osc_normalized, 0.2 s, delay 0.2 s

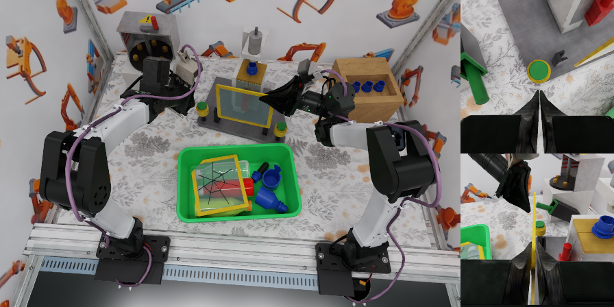R 392 -42 226, 23 96 13, 97 -23 -4, 4. L 419 173 150, 65 -48 -59, -59 -81 1, 0. Camera -131 35 850, 47 1 -88, 5 -100 1

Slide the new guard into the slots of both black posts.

[0.000, 0.000, -0.006, -0.003, 0.005, 0.002, 1.00, 0.000, 0.000, 0.000, 0.000, 0.000, 0.000, 1.00]
